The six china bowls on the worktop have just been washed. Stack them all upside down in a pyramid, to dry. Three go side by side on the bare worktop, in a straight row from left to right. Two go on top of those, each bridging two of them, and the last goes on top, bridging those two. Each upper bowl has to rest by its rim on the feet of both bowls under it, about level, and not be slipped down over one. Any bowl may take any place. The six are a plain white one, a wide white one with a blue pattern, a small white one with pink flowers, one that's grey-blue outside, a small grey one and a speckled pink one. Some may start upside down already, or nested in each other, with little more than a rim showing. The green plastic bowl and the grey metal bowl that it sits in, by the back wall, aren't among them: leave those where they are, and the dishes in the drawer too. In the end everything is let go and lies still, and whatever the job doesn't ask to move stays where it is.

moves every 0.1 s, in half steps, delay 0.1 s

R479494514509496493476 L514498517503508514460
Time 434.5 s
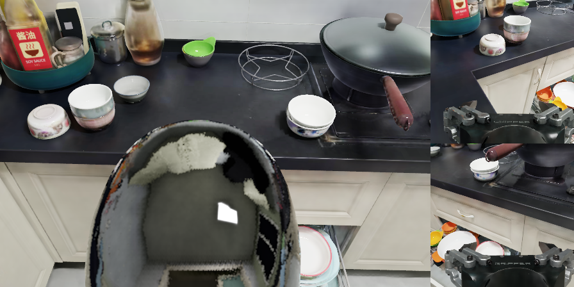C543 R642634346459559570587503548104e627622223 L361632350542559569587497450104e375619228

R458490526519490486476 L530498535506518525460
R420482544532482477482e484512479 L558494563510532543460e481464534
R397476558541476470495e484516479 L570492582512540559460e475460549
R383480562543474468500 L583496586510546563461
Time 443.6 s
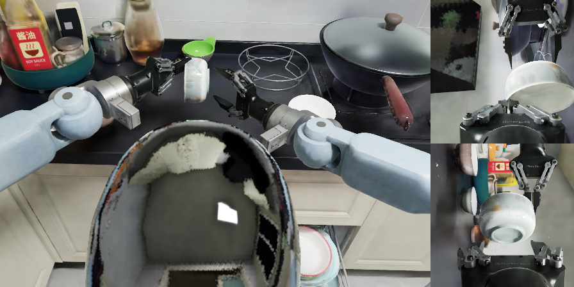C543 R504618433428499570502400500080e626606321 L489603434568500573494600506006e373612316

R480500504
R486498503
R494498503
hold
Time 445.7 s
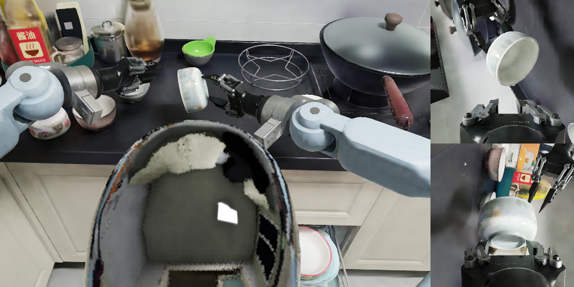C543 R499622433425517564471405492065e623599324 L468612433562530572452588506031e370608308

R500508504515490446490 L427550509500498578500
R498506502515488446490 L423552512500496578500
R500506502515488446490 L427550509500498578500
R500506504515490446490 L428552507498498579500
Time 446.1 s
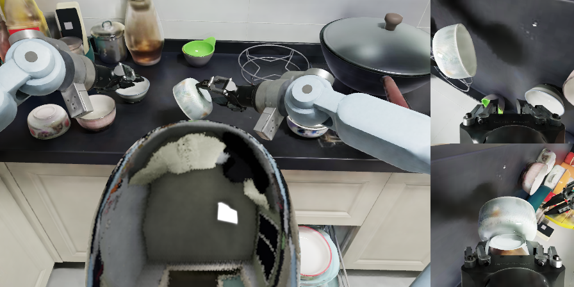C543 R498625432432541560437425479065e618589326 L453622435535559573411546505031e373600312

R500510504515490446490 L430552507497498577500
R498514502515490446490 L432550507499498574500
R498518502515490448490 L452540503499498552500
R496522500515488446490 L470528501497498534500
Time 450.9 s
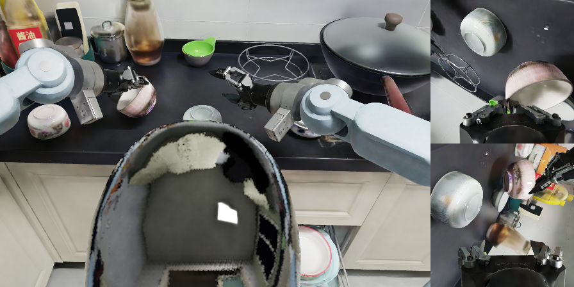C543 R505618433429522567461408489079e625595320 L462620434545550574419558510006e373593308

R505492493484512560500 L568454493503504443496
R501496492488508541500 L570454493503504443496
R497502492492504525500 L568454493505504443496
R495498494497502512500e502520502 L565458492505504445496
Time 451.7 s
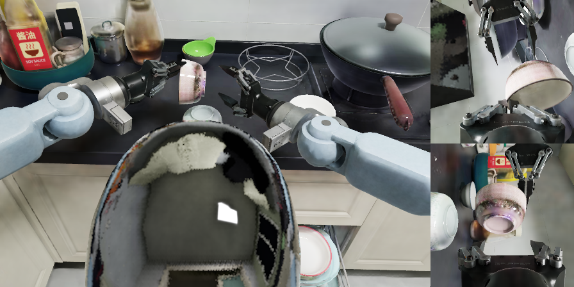C543 R507616433431500572500400500079e628606318 L486605432569503572479597516006e372603312

R496504496 L510492495
R498502496 L504490498
L502490500
L502490500
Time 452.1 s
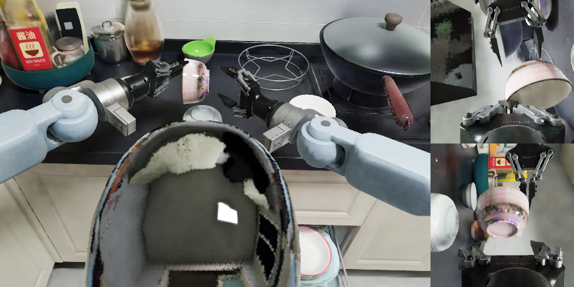C543 R507616433430501572500400500079e628606318 L488604432569501572482597516006e372603313

L502494500
L500494500
L500494500
L500494500
L500494500
L500494500
L500496500
hold
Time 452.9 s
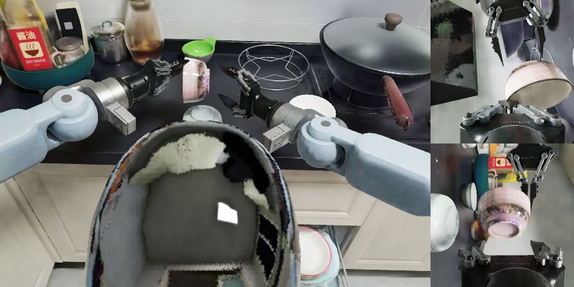C543 R507616433430501572500400500079e628606319 L488603432569501572483597516006e373603313

hold
R488504505500496500500
R477508508500494500500
R469508513
R467506509500496500500
R475502506
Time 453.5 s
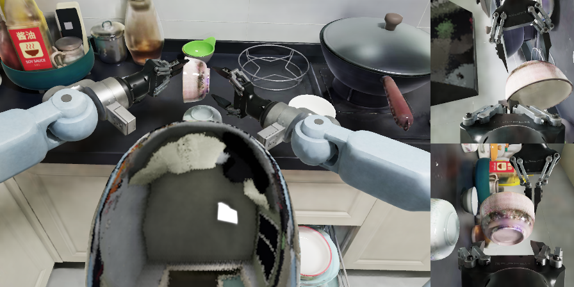C543 R502617433428501569499400501079e626606322 L488603432569500572483597516006e373603313

R486498505
R492498503
R496500502
R498500502500502502460
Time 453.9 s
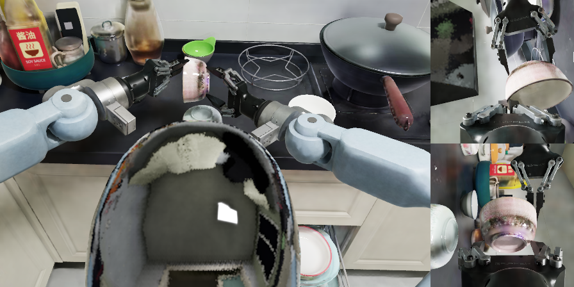C543 R499617434427501569499400501079e624606324 L488603432569500572483597516006e373603313

R496500502500502502460
R494502499500498500460
R494502497500498500460 L504500498
R494502497500498500460 L504500498
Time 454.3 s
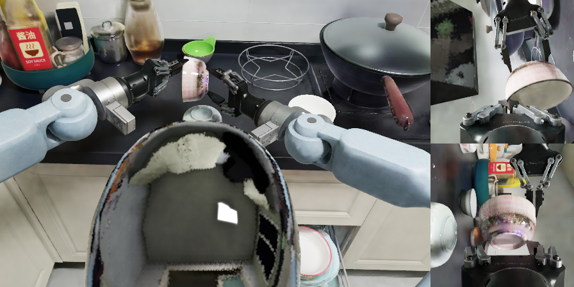C543 R499617435428500570500400500066e624606324 L488603432569500572483597516006e372603313

R494502497500498500460 L504500498
R494502497 L504500498
R494502497 L504500498
R494502497
R494502497
R494502497
R494502499
R494502499
R496502496
R496502496 L504500498
R496502496 L502500498500502500527
R496502496 L500500498500502500527
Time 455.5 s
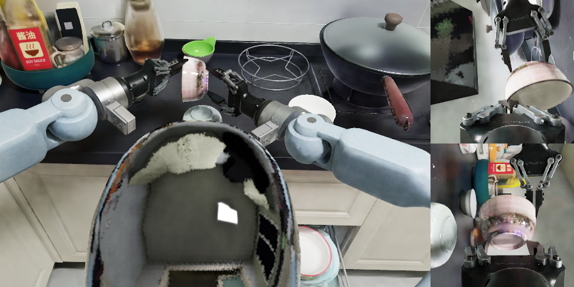C543 R499617435428500569500400500066e624606325 L488603432569500572483597516008e372603313

L478498500500500500521
R504496504 L454498504500498500506
R513496505503502490490 L429502517501494512500
R518496504504500480490 L418510526502492522500
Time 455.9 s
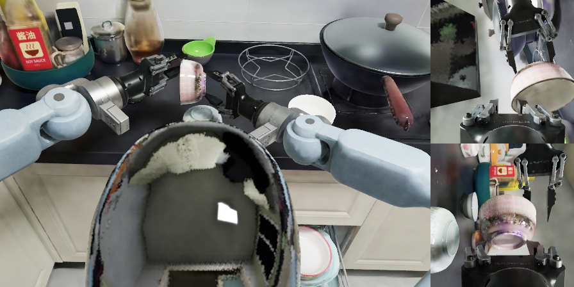C543 R498619434427502568498400501066e624606324 L485602430571501570482597517031e371603311

R530492501506496463490 L426530543506490544500
R540492502509496451490 L443554558508488565500
R549484505511496449490 L456556563509488571500
R549488503511496447490 L456556563509490573500
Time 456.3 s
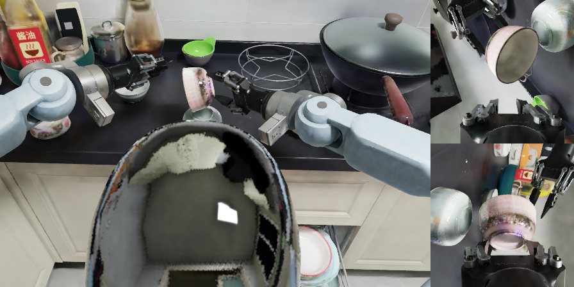C543 R503620432428521566469405496066e625598321 L475609437564522574447582521031e372599310

R551488505511496447490 L454558563509490573500
R549488503511496449490 L454558563511488575500
R546488502511496449490 L456558561511488575500
R546490502509494447490 L457558556509488573500e553466553
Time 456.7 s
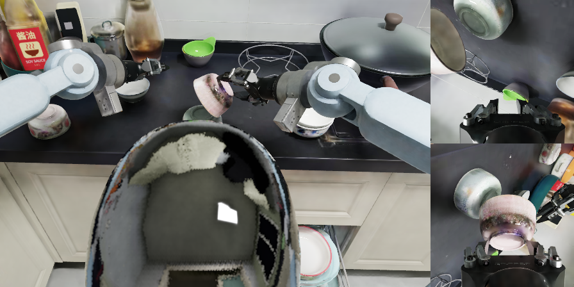C543 R512619432438544565434426488066e623589318 L469620449540545580411540523031e381589320

R544492502509494447490 L453558559509488573500e560470556
R547494504511496449490 L457562558509490573500
R540518502509494447490e479472508 L455564555509490571500
R534538501509494447490e475474514 L457560550509490567500
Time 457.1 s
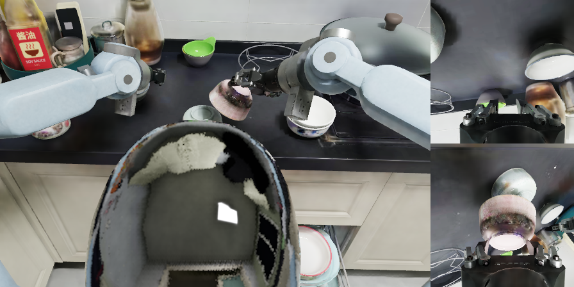C543 R521620431456562565411459480065e619580318 L463630460509551586403485519031e394582331

R526556499507494451490 L462546540505490550500
R522568496508494453490 L470532527503492530500
R514554497505496465490 L471512517503494514500
R506536495502498480490 L479508508500496504500
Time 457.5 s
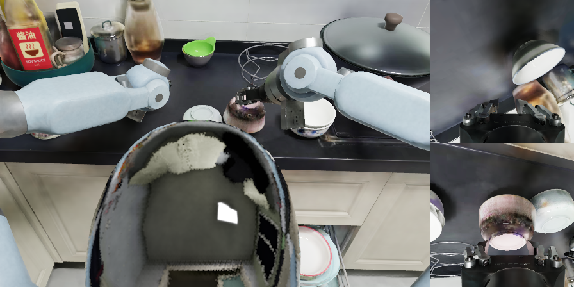C543 R526632431477570568404493474065e614576321 L460637466490548587411456514031e405579339

R506512501501500492490 L480502506
R504504502 L480502506
R502498504 L482502504
R502498504 L482502504
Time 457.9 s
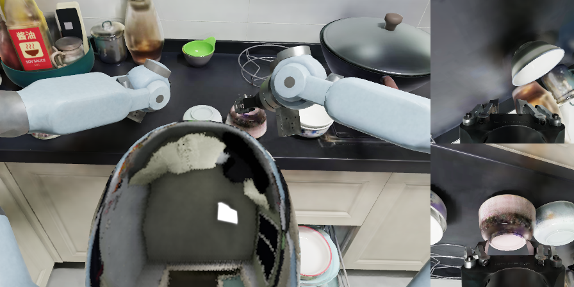C543 R527635431481571568404500473065e613575322 L460638466490548587412455514031e405579339

R502498504 L482502506
R502498504 L482502506
R502498504 L482502504
L482502504
L482502504
L482502504
L482502504
L486502505
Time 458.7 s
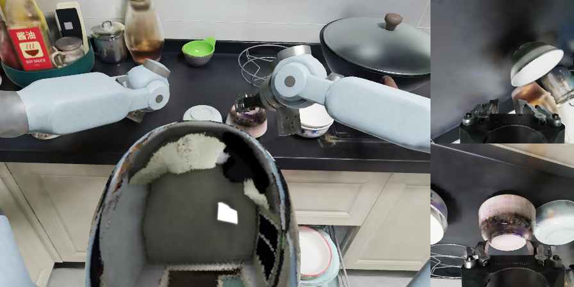C543 R527635431481571568404499474065e613575323 L459638466489548587412455514031e405579339

L490500505
L494502503
L496502500
L496502500
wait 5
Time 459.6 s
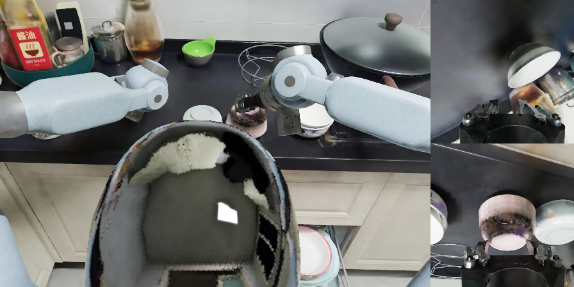C543 R527635431481571568404499474065e613575323 L458638466488547587412455513031e405580339

hold
R504510502502500498490 L492514501
R508520503 L482530502
R506528499500498498490 L480540500
R506528499 L486538499
R502520498 L492526499
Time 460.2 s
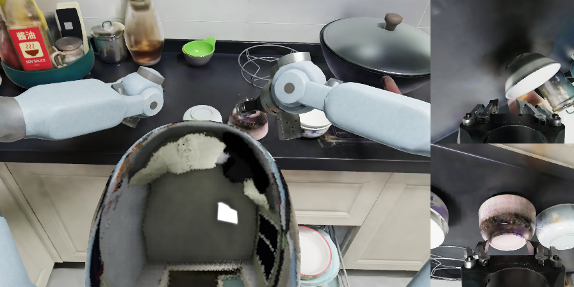C543 R528638432482570569404501473065e613576323 L454643467488547587412455512031e403582339

R500514498e496488496 L496520498
R500504498e494486497 L500508500
L502504500
R498500498500498498515 L502502500500500500470
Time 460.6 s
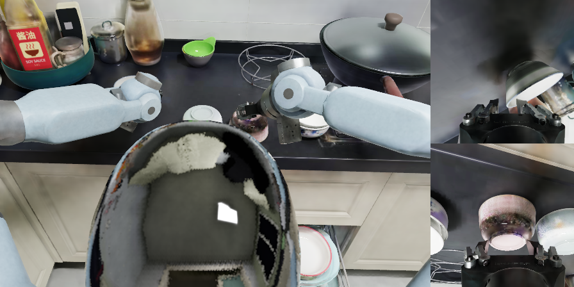C543 R529641432482570568404501473065e613575323 L453646467488547587412455512031e403583339

R498504498500498498515 L502502500500500500470
R500502498500500500513 L502502500500500500480
R500502496
R500504496
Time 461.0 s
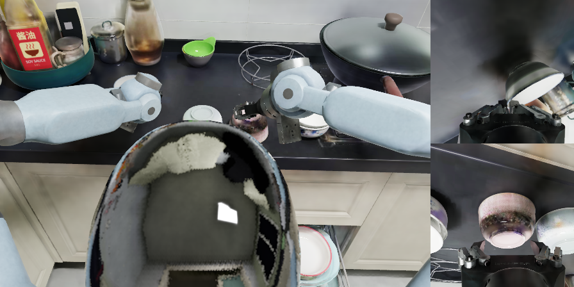C543 R528640432481570569404501473079e613575323 L453646467488547587412455512006e403583339

R502504496
R502482496 L502496500
R500462496 L502490500
R481444508498504524489 L506464495500502496496
R461444516494506547489 L510440495501502492496
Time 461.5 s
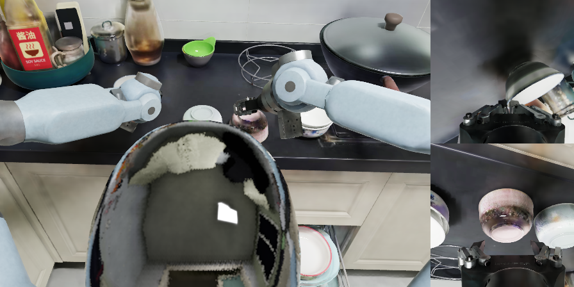C543 R527635432479570568404497473078e613575322 L453646467488548587412455513006e402583339

R462454522492510561492 L529428485505502469495
R458460522490510567500 L547438471505504449496
R464470518489510569500 L553444465505506443495
R467474515489510569500 L555442465504506441495
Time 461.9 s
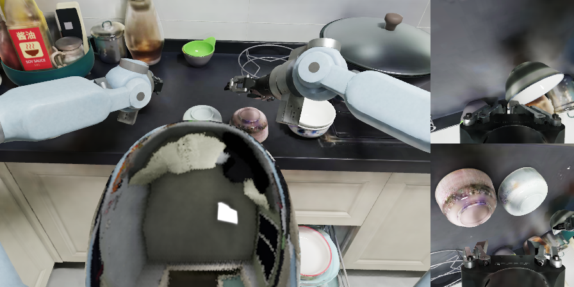C543 R518625436453558567414453480069e618582321 L459635463502548588403479513006e396583333

R475482512489510569500 L555442465506506441495
R477486508489510569500 L555446463507506443495
R476490506488510567500 L554450461505506443495
R472490503488508567500 L554448461505506443495
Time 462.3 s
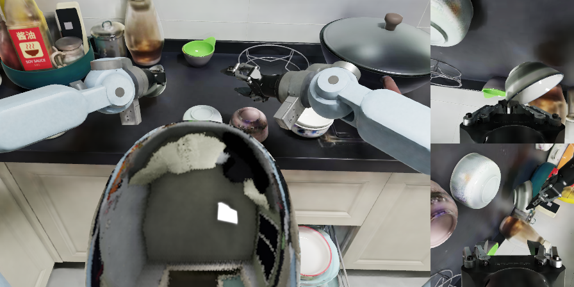C543 R513619439434532568449415491069e624593320 L469625455523539589403520516006e386589327

R474492503490508565500 L553448463505506443495
R476494502490508561500 L555448463504506441495
R480500498492504541500 L555448463505506443495
R484502498494500525500 L554448461505506443495
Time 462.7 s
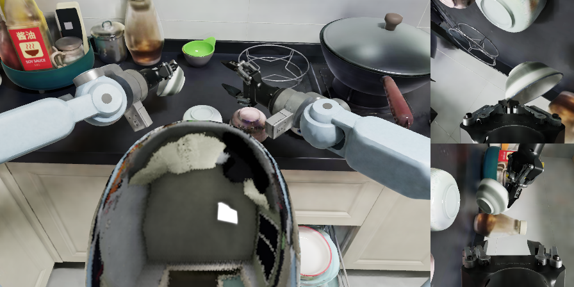C543 R509616441430505572492400499069e625604322 L479615448540523589421558520006e381597324

R487498495497500512500 L550450461505506445496
R494504497 L547454463503506449496
R493500495 L536466472502504464496
R493502495 L524474482504502478496
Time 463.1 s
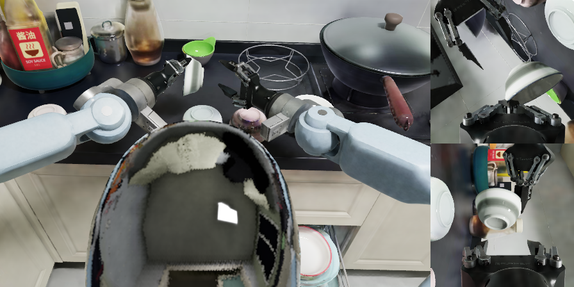C543 R508616441431500572499400500069e625606323 L489607442547505588448582523006e379603324

R493502495 L513484491503502490496
R495502494 L508488495
R495502494 L502490498
R495502494 L502490498
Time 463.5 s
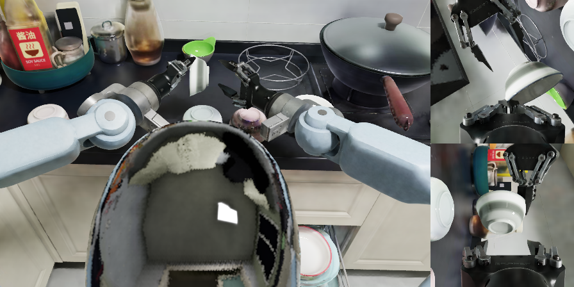C543 R507616441431500572499400500069e625606323 L491606440548501588454585524006e379605324

R493502495 L502490498
R493502495 L502490498
R496502496 L502490498
R496502496 L500492500
R496502496 L500494500
L500496500
L500496500
L500496500
hold
R490504503500502502500
R480510506500504504500
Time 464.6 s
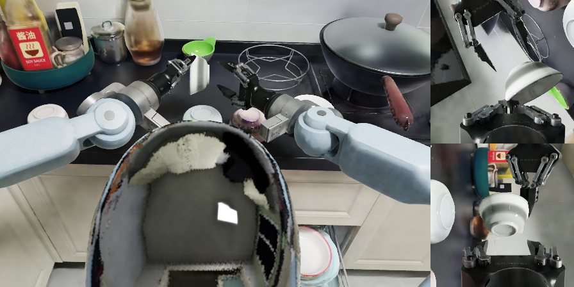C543 R507616441431500572500400500069e624607324 L491605440549500587455586525006e379605324

R470514505
R466512505500504504500
R476504504
R482506500
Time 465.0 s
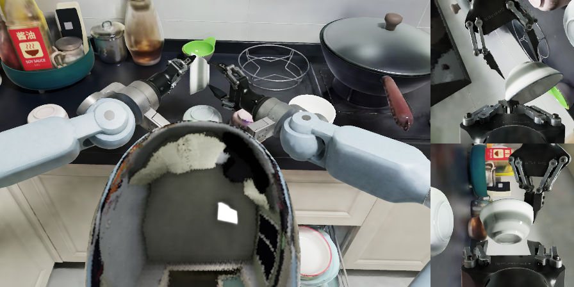C543 R501618442433498574503400500069e621608328 L491605440549500587455585525006e379605324

R494500503
hold
R500500502500500498460
R498500500500500498460
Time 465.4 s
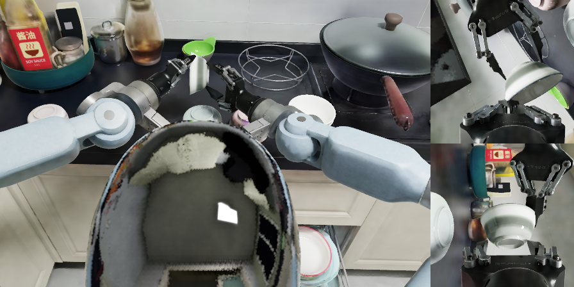C543 R499618442433498574503400500064e620608329 L491605440548500588455586525006e379605324

R498504500498500500460
R496504498498498500460 L504500498
R496504498500498500460 L504500498
R496504498500500498460 L504500498
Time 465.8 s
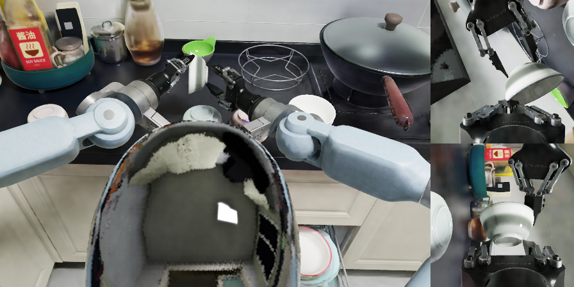C543 R500618442433498574503400500053e620608329 L490605440548500588454586524006e379605324

R496504498 L504500498
R496504498 L504500498
R498504498 L504500498
R498504498 L504500498
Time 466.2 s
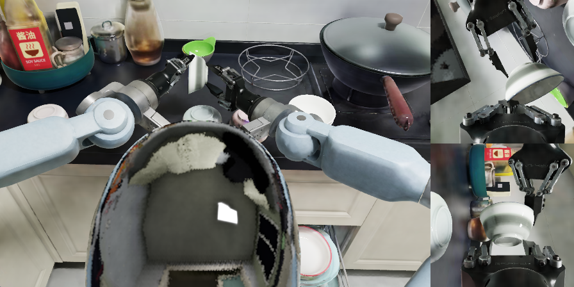C543 R499618442433498574503400500053e620608329 L490604440548500588454586524006e379605324

R498504498 L504500498
R498504498 L504500498
R498504498 L504500498
R498504498 L504500498
R498504498 L504500498
R498504498 L502500498500500500527
R498504498 L502498498500500500527
R498504498 L484492498500500500521
R498496498 L462488500498498500506
R504496498503498490490 L426486499496496504540
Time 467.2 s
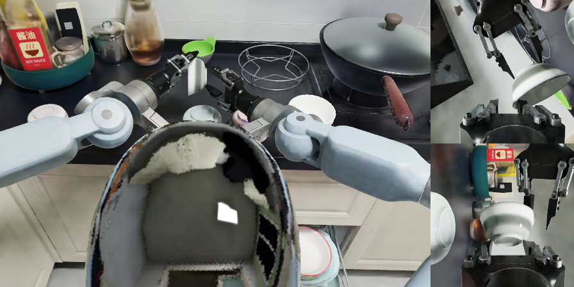C543 R499619442433499574502400500053e620607329 L490603439550500587455585526031e378605322

R512498497504496480490 L403488499495496511540
R522492494506494463490 L380514502490494523540
R527490493509492449490 L370540503487496533540
R530482495513490447490 L362552503486494538532
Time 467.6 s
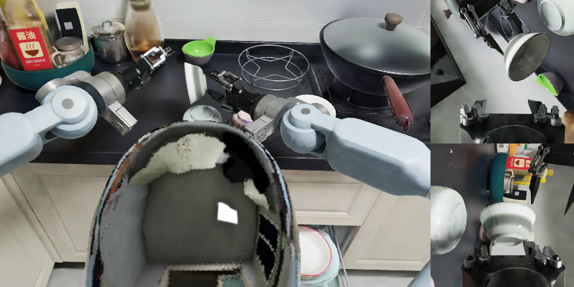C543 R499621439430513570480402498053e621601327 L474603436551510585444579524078e371605310

R532482497513492447490 L360552504486492538519
R532488495511492445490 L363552501486494540507
R523484492511490447490 L359552502486494540500
R524484494513490447490 L359550502486494538500
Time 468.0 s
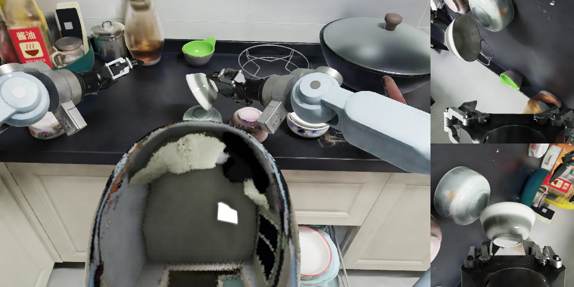C543 R504621436434537566442419488053e620589324 L449614434545533583423561517103e366606299

R526486495513492447490 L361552501486494540500
R524486494511492447490 L361552501486494540500
R522490494511490447490 L363552499486494538500
R522492496511490445490e466456505 L361550497486494538500
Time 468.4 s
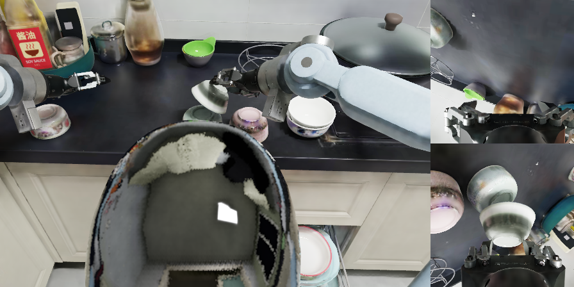C543 R508621434449557564416451477053e614578323 L424624433532553579408536513103e365606294

R522498496511492445490 L365552495486496538500
R514498495511490451490 L371548496486496538500
R514502495509490453490 L359550492486496544500e526378475
R514502499507494465490 L366536491489494535500e522410480
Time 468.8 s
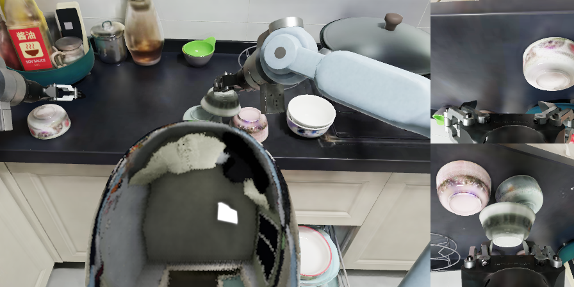C543 R511622431469569565406489467053e606569325 L405634432518566573402513513103e366597291

R508496501506498479490 L395524494492492523500e515448487
R509494505503500492490e485476491 L448510501497494510500
R504494502e491482491 L478504502
R504492504 L486502501
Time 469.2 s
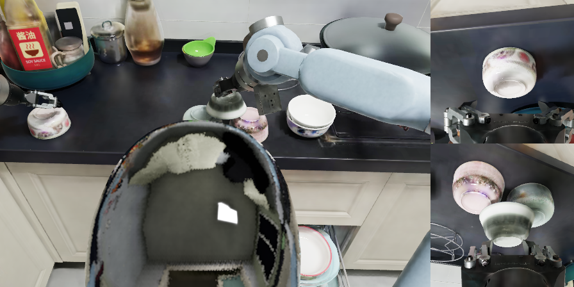C543 R512623431478571566407504464053e601565325 L391638431508571570401500511103e369586289

R502494504 L486502503
R500494504 L486504503
R500494504 L486504501
R500494504 L486504501
R500494504 L486504501
R500494504 L486504503
R502494502 L486504503
R502496502 L490502503
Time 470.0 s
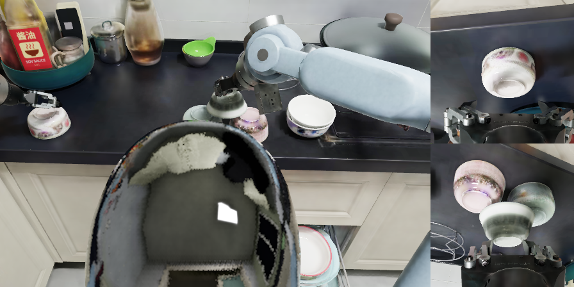C543 R512623431478571567407504465053e601564324 L391638431507571570401500511103e369585289

R502496502 L490502503
L490502503
L490502503
L492504503
L492504503
L494504501
L494502501
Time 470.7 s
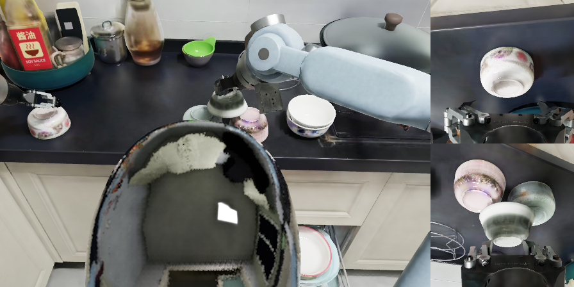C543 R512622431477571567406503465053e601564324 L390638431507571570401500510103e369586289

L494502501
L494502501
L494502501
L494502501
L496500500
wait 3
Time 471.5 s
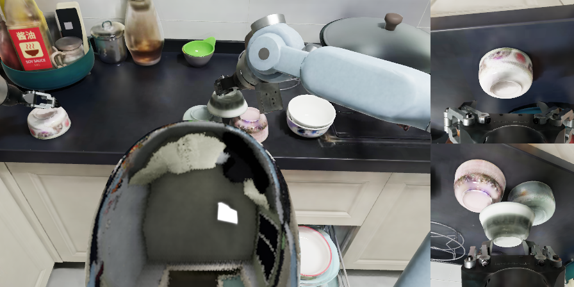C543 R512622431477571567406503465053e601564324 L389638431506571570400500510103e369586289

R500512500502500498490 L504518498
R502522500504498498490 L507536493
R502532496 L507548491
R502534496502498500490 L504546496e508480497
R500524496e495492494 L502534498e514466501
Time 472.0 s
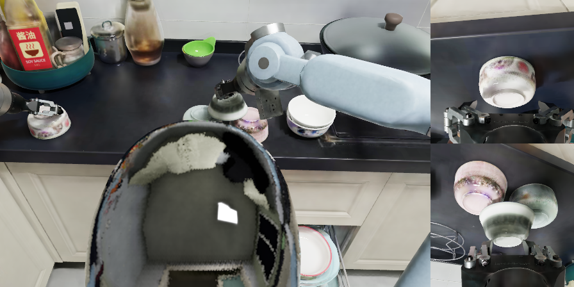C543 R512625432477569568407505464053e602565324 L390644430507571571400500509103e369588289

R502520496e491484493 L502520496
R500508498 L502508498
R498506498 L504504500
R498506498498500498516 L504502500502500500460e508480499
